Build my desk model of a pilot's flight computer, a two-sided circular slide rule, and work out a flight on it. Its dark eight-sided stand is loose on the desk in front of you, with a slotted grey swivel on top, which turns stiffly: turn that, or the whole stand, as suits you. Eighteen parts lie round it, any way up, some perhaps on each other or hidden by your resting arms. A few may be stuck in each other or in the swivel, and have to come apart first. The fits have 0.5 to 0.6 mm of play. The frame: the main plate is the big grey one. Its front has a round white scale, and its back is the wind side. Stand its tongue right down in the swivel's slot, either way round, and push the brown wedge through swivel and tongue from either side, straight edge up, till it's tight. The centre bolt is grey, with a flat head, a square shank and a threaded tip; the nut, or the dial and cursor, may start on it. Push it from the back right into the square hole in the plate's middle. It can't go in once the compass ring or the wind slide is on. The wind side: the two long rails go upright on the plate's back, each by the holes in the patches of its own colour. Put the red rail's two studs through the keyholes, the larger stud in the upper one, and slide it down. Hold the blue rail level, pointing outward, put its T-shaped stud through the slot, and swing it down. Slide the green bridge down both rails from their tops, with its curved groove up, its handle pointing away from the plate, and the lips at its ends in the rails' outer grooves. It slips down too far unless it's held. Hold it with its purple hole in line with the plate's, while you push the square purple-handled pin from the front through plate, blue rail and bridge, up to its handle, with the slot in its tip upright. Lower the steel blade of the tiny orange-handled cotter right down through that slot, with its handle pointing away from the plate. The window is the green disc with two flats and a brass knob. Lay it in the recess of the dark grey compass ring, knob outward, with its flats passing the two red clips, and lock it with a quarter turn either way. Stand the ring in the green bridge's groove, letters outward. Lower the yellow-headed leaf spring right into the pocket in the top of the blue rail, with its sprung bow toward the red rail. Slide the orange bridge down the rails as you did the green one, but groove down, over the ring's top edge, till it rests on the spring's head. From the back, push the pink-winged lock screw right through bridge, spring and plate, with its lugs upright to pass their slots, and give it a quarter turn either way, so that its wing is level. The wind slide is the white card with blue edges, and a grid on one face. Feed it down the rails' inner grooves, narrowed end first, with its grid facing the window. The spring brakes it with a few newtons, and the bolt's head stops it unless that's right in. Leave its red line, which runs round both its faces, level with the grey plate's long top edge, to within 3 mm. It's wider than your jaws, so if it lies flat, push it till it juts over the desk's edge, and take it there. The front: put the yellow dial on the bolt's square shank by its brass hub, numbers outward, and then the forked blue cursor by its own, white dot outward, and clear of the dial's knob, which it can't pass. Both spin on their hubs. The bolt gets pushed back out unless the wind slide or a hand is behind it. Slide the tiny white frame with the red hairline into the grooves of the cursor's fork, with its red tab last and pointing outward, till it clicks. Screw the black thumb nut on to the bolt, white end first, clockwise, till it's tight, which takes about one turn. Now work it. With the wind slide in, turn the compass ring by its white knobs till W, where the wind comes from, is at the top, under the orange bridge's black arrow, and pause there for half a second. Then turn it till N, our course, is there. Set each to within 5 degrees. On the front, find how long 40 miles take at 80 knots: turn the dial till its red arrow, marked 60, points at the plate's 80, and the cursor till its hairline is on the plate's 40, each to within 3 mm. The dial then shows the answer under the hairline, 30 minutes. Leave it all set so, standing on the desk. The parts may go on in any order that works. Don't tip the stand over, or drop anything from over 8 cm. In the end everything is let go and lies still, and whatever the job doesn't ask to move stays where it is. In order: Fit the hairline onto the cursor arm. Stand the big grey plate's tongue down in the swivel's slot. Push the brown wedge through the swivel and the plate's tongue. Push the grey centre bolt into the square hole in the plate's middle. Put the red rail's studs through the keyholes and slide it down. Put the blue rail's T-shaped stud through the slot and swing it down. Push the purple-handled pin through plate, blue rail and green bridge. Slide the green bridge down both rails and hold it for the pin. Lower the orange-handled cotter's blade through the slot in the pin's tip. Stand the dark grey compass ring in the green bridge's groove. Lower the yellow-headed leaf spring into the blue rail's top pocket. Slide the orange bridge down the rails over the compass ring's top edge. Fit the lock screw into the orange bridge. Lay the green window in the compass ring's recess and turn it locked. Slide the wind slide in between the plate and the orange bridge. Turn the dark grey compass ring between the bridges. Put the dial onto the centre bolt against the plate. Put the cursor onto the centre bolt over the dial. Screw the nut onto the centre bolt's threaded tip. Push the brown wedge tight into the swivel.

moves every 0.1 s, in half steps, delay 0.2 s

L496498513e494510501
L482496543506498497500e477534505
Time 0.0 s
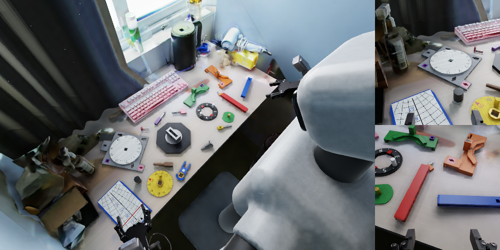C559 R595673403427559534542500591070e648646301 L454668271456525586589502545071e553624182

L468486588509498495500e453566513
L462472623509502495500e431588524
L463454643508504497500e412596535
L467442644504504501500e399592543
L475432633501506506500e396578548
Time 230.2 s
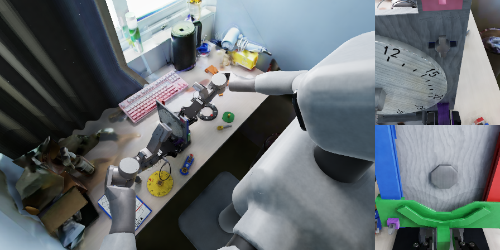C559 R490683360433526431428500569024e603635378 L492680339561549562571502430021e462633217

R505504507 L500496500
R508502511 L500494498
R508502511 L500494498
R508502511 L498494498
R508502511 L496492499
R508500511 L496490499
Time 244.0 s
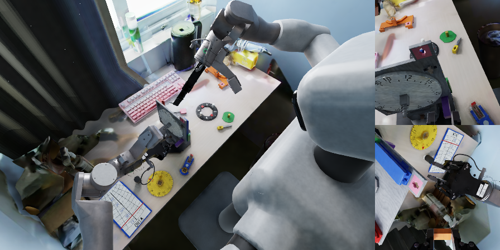C559 R490626346445567451490436423022e602599391 L484655328560549563561523424021e459618206

L510384541546544566500e475494550
L506372540548548580500e470486559
L496372539547544588500e471478561
L489382534541536585500e474472556
L487402524532526568500e478474546
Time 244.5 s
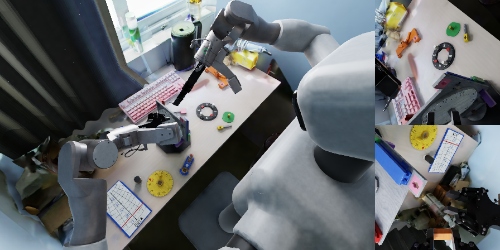C559 R490626346445567451490436423022e602599391 L484633335551560562509567427021e455616215

L492434515521514543500e488482528
L499470506509504517500e494492513
L504492501
hold
hold
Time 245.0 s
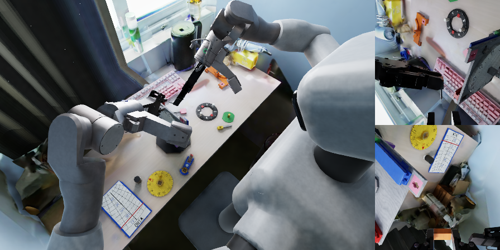C559 R490626346445567451490436423022e602599391 L482617340534566567468575442021e451612223

hold
L503504506500502500493
L503506510500502500493
L509516517e496486503
L511522521e494482503
L504520512
L504514512
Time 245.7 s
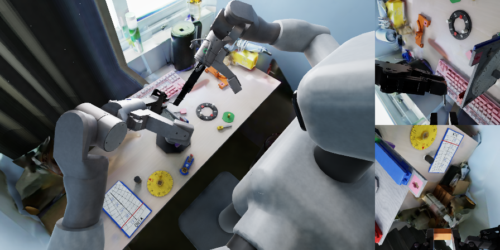C559 R490626346445567451490436423022e602599391 L483619342534565567467576443015e450611224

L506512513
L508512513e496490503
L505510509e496484499
L499510506
L501510508
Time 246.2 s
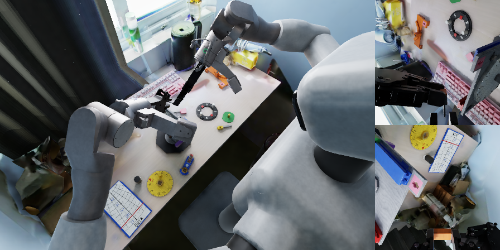C559 R490626346445567451490436423022e602599391 L485622345534566567467576443015e450610226

L503510510
L503506506
L501506504
L503506504e497488496
L503504504500502500485e497488496
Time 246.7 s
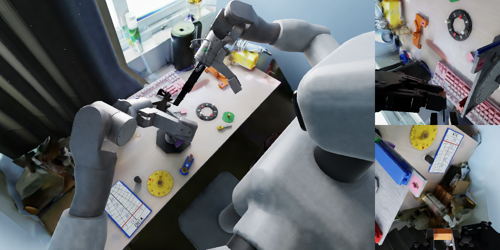C559 R490626346445567451490436423022e602599391 L485624347534566567467575443015e449609227

L498502500500500500485
L498500500500500498495
hold
hold
hold
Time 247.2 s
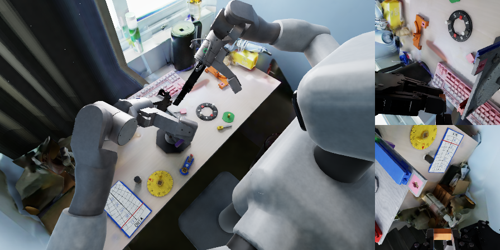C559 R490625346445567451490436423022e602599391 L486624348535566567467575443002e449608227

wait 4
R500502500500500500514
R500500500500500500510
R500500500500500500508
hold
hold
hold
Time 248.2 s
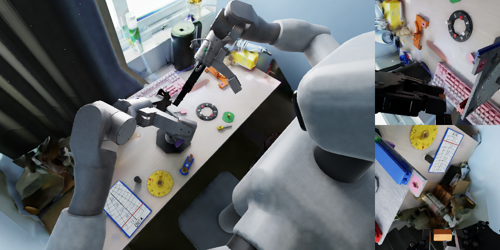C559 R490626346445567451490436423031e602599391 L485624348535566567468576443002e449608227

R502496502
R507492505
R507490509
R508488511
R505492507
R501496506
hold
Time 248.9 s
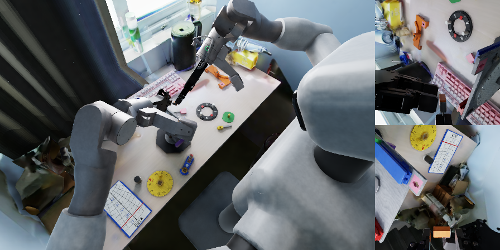C559 R492624347445567451491436424031e603598391 L486624348535566567467576443002e449608227

hold
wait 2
R500494502498502500489 L497502496
R503492504496502501489 L497502492500498498499
R507486505492504499492 L492504485499498492499
R511480506488506500500 L489506479500498488499
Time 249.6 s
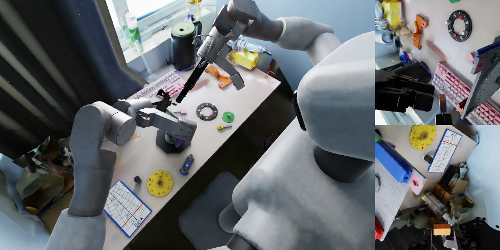C559 R492623347445567450490436424025e604598391 L485624347535566567468576443002e449608226

R510478513486510498500 L483506478499496482499
R511478508479512497500 L483506478496494474499
R509480509473516494500 L480504485495492468499
R507482509471516492500e528488498 L480502491495490464499
R505488507471516492500e524488498 L482498499494490462499
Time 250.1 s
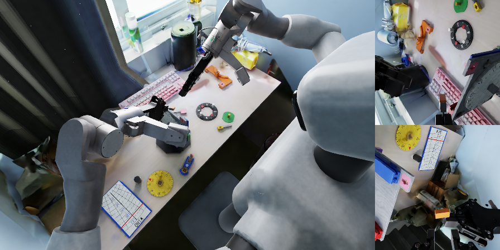C559 R495618349442560445484425436020e609597391 L483625342543560567482579441002e451608219

R501488508468518491500 L486496504494492462499
R501494506468516489500 L489496510496492462499
R499496506470516488500 L494496511496492460499
R499500506470516486500 L496496513494492460499
R498502502468514487500 L496496515494492462499
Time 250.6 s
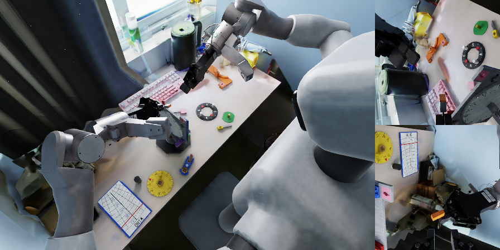C559 R495613349438546437468411466020e615595390 L480623343558543569517577438002e452611217

R498502502467514485500 L498496514494492462499
R499504504467512485500 L498498514494492460499
R497506505467512485500 L502500514494492460499
R495508505469512482500 L506504513494492462499
R496508503469510482500 L512506510494492462499
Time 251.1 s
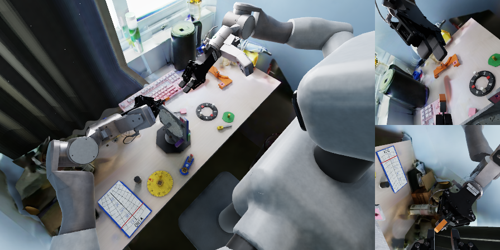C559 R495612349436536432456410494020e617596390 L479621346564527572544564437002e453614218

R496506503467508483500 L517508508494492460499
R496510503467508483500 L525514502495494466499
R496510503469506482500 L528518500496496472499
R498510502480504489500 L518514497497498482499
R496510503482504490500 L516514496497498490499
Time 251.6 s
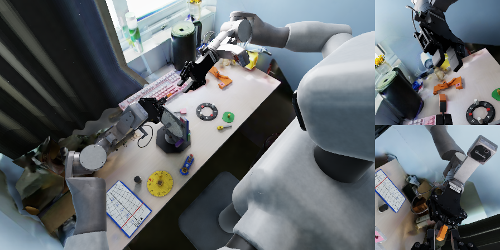C559 R494612350435525428444421523020e617598390 L483622348565508576566544439002e455618217

R498508502474504488500 L518510495499498490499
R498512502480502489500 L518510495499500492499
R499516504478502487500 L512508496499500494499
R499512504469502484500 L508506497
R499520508469502484500 L506504497
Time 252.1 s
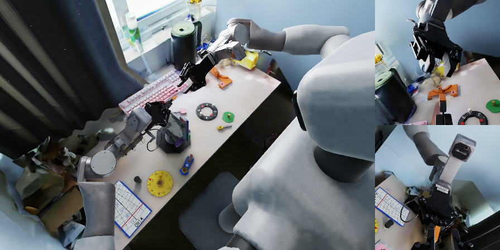C559 R494613350435517426438432539020e616600390 L487624347564504577570538440002e456620215

R501522508472502488500
R501520506478500489500
R501518504485500492500
R501514506487500494500
R503514506489500494500
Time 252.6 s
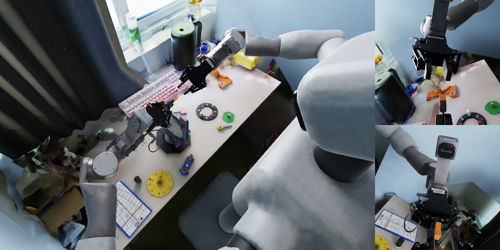C559 R494616352436505424432449553020e615603389 L487625347564503577571537440002e456620214

R501512504491500495500
R501512504491500495500
R501512504492500497500
R501510504493500497500
R502510502495500497500
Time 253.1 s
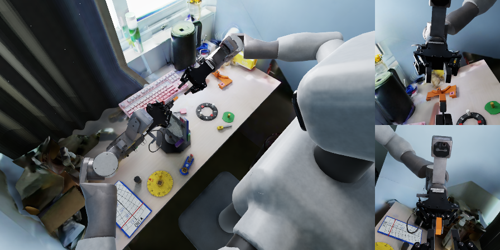C559 R495618353436501423431457558020e615604389 L487625347564503577571537440002e456620214

R502512502495500497500
R503512504493500497500
R501512506493500497500
R501512504
R500508502
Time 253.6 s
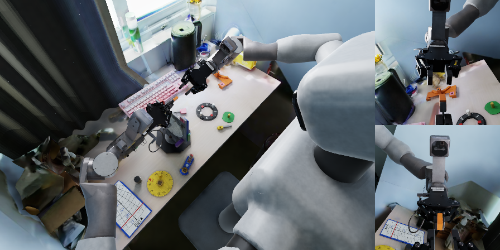C559 R495619354436499423430461559020e615605389 L487625347564503577571537440002e456620214

R502508502496500499500
R502508502493498497500
R500510502
R498506500
R500504500
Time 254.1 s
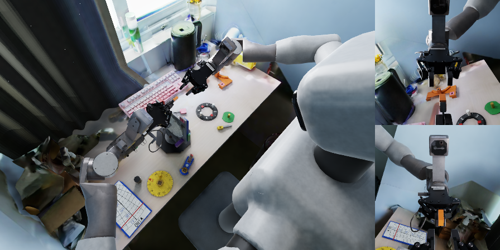C559 R496621355436497423429463560020e614606389 L487625347564503577571537440002e456620214

R500504498
R500504498
R500504500
R500504500
R500504498
R500504498
R500504500
R500504500
R500504498
R500504498
R500504500
R495504495
R493504491
R490504485
R489504481
R489504481
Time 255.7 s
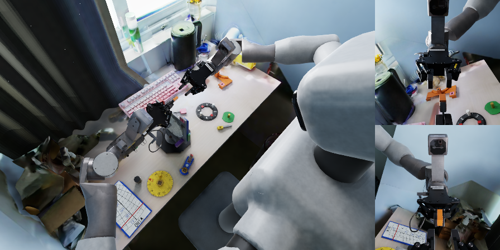C559 R495621355436497423429463560020e614607389 L487625347564503577571537440002e456620214

R489504483
R492504487
R494504487
R492504487
R494504487
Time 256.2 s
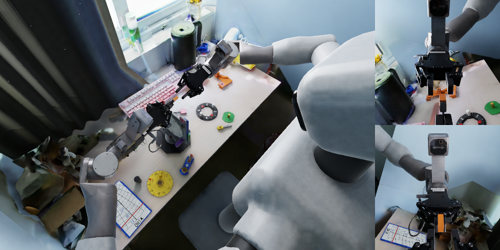C559 R492621352436497423429464560020e612607389 L487625347564503577571537440002e456620214

R494504489
R495504491
R495502491
R495502491
R495502491
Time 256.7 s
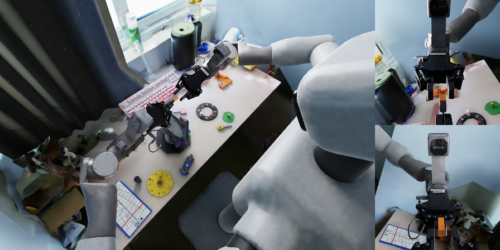C559 R491621350436497423429464560020e611607389 L487625347564503577571537440002e456620214

R494504489
R494504489
R495502491
R495502491
R495502491
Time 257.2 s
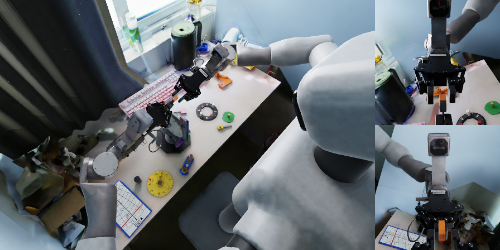C559 R490621348436497423429464560020e610607389 L487625347564503577571537440002e456620214

R497502490
R497502494500500498480
R499502496500500498480
R499502496500500500490
R500502498500500500494
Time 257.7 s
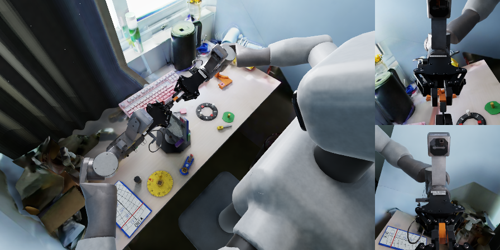C559 R489621347436497423429464560008e609608390 L487625347564503577571537440002e456620214

R500502498500500500494
R500502498500500500494
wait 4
L500500500500500498514
L500500500500500498510
L500500500500500500507
hold
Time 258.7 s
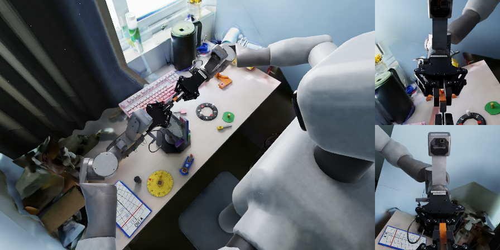C559 R489621347436497423429464560007e609608390 L487625347564503577571536440008e456620214

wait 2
L498500498
L495500495
L491500491
L488500490
L488498490
L489498492
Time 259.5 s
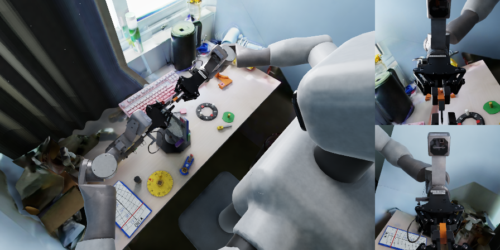C559 R489621347436497423429464560007e609608390 L487625345564503576571536439011e456620213

L489498492
L489498492
L491500495
L494500499
L496500501
